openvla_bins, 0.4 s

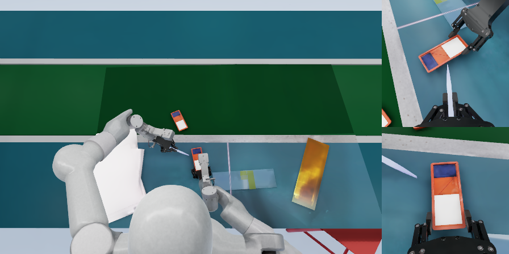R 47 204 1213, -12 -33 94, 99 -15 7, 52. L -79 109 1207, 70 50 51, -34 86 -39, 7. Camera 1227, 0 -42 -91

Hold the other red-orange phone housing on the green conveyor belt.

128 124 129 128 128 128 42 123 129 126 128 126 123 0
